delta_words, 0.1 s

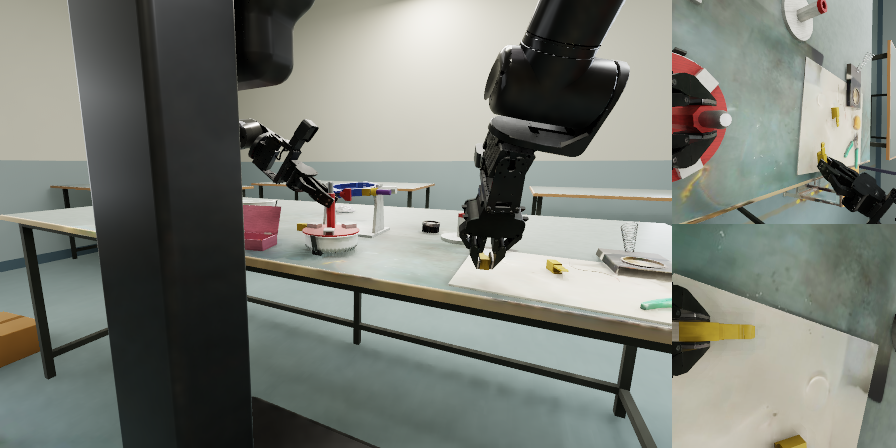R 265 167 574, 14 87 48, 96 -1 -27, 16. L -15 90 831, 76 57 -32, -39 0 -92, 20. Camera 212, 0 18 98, 100 0 0

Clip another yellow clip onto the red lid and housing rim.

R left 37 up 2 away 12 ccw 2 close 16 L tipaway 0 close 20
